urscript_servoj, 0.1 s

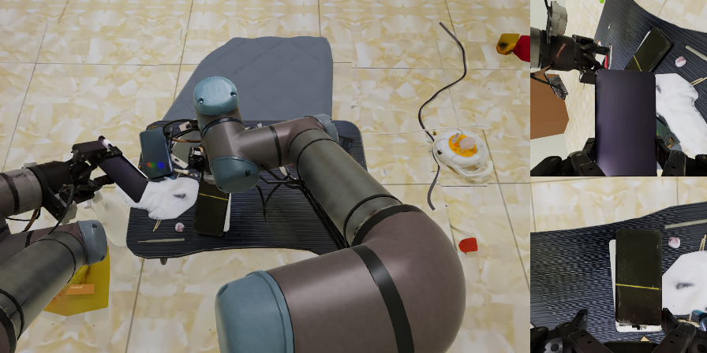R joints 108 -72 108 -126 -89 22, 482 71 89, 1 2 -100, 7 100 2, 88. L joints 104 -87 141 -183 -133 -48, 448 295 189, 61 -55 -57, -43 38 -82, 71. Camera 31 -25 967, 46 0 -89, 4 -100 2
servoj([1.8843, -1.2585, 1.8791, -2.1975, -1.5481, 0.3906]) # right
rq_move(0) # right
servoj([1.8168, -1.5122, 2.4663, -3.1858, -2.3253, -0.8444]) # left
rq_move(49) # left

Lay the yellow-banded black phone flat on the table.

servoj([1.9364, -1.2111, 1.8736, -2.2243, -1.5642, 0.4433]) # right
rq_move(164) # left
